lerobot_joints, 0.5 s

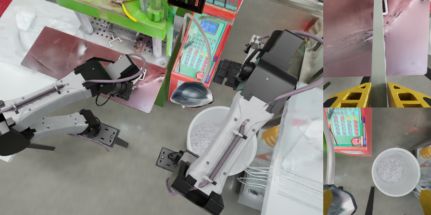R joints -12 77 97 -83 -5 -11, 278 -243 306, 47 -1 -88, 1 -100 2, 94. L joints -33 61 47 -63 -9 -29, 184 115 123, 29 2 -96, -4 -100 -3, 15. Camera -20 -116 827, 25 10 -96, 36 -93 0
{"right_j1.pos": -11.5, "right_j2.pos": 77.2, "right_j3.pos": 96.9, "right_j4.pos": -82.6, "right_j5.pos": -4.5, "right_j6.pos": -11.2, "right_grip.pos": 100, "left_j1.pos": -33.0, "left_j2.pos": 61.1, "left_j3.pos": 47.5, "left_j4.pos": -62.7, "left_j5.pos": -9.4, "left_j6.pos": -28.9, "left_grip.pos": 16}

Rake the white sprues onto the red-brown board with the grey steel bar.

{"right_j1.pos": -11.5, "right_j2.pos": 77.2, "right_j3.pos": 96.9, "right_j4.pos": -82.6, "right_j5.pos": -4.5, "right_j6.pos": -11.2, "right_grip.pos": 100, "left_j1.pos": -11.5, "left_j2.pos": 58.0, "left_j3.pos": 55.7, "left_j4.pos": -62.4, "left_j5.pos": -5.7, "left_j6.pos": -9.8, "left_grip.pos": 0}
